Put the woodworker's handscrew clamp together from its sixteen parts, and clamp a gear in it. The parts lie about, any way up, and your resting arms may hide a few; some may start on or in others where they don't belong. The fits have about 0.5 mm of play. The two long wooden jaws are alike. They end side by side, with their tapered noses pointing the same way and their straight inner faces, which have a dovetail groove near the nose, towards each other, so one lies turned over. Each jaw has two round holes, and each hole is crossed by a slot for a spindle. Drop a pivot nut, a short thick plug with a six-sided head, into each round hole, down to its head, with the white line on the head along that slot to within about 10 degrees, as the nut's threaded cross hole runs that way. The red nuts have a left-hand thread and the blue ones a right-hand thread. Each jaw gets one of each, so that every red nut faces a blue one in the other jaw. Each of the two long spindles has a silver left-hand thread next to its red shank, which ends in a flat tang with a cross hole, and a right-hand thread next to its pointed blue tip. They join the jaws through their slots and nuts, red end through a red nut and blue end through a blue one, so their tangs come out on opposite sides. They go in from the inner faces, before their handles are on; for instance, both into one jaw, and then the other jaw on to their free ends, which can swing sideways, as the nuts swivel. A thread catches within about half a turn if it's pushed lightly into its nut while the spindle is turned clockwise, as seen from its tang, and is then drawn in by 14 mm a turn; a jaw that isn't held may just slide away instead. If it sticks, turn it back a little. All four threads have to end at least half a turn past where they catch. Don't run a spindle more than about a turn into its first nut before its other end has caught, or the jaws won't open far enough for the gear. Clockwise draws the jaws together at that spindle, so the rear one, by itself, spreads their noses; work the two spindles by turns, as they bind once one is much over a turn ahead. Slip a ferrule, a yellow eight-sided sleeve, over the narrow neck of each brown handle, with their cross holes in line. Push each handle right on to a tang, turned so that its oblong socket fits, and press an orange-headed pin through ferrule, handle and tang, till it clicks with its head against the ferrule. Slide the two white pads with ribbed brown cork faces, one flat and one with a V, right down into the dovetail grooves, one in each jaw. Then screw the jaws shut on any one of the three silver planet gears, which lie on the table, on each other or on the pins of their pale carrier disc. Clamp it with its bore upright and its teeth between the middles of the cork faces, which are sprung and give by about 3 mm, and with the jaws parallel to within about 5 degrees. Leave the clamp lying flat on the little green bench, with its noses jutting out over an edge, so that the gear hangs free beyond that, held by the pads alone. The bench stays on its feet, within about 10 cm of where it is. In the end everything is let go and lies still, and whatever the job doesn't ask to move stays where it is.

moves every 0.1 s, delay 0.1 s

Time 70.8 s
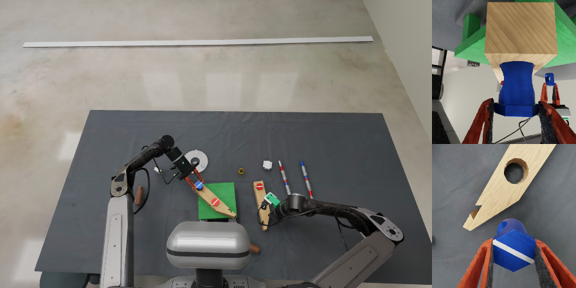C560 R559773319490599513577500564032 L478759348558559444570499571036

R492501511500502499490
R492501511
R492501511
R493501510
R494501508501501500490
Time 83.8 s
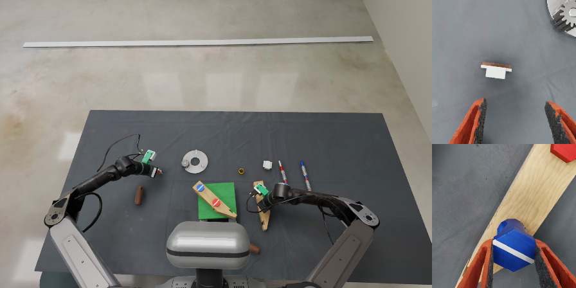C560 R551783332490599513580500561032 L419775373522591534591492460049

L497502499503502501500
L498502499503502500500
L497502500503502500500
L496502500502502500500
L497502499502502500500
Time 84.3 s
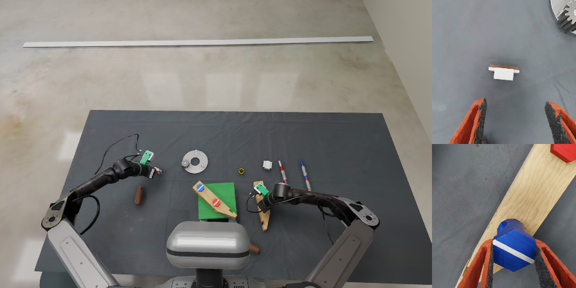C560 R551783332490599513580500561032 L417775374523590538590495457049

L497503499502502500500
L498503499
L498502499502501501500
L498502500
L498502498502501500500
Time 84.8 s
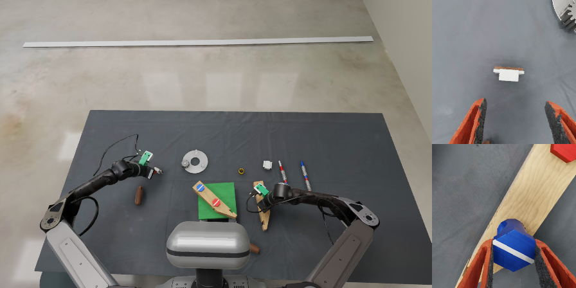C560 R551783332490599513580500561032 L416775375522589540589498455049

L498502499
L498502499502502500500
L498502499
L498502499501501500500
L498502499502501500500
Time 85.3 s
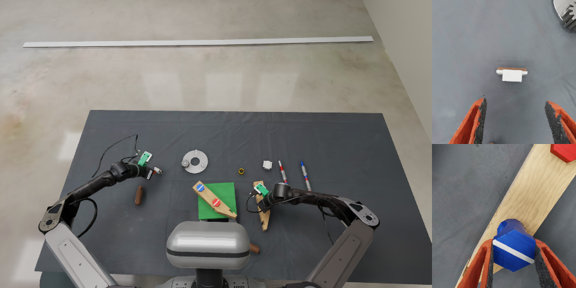C560 R551783332490599513580500561032 L415776375523587543588499453049

L498502500502502500500
L499502498
hold
hold
hold
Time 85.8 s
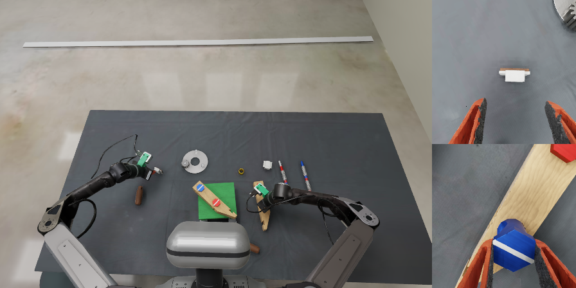C560 R551783332490599513580500561032 L414776375524587544587501451049

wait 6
R500503500 L501506502500500500492
R500506500 L503511503500500500492
R500508500 L505515504500500500495
R500506500 L505510505
R500506500 L505509506
R500507500 L504511508
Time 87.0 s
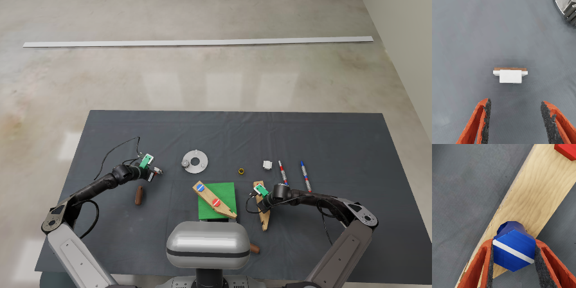C560 R551785332490599513580500561032 L416781375525587544587500451042

R500508500 L505514508
R500507500 L505512507
R500507500 L504511507
R500507500 L504512508
R500508499 L505513508
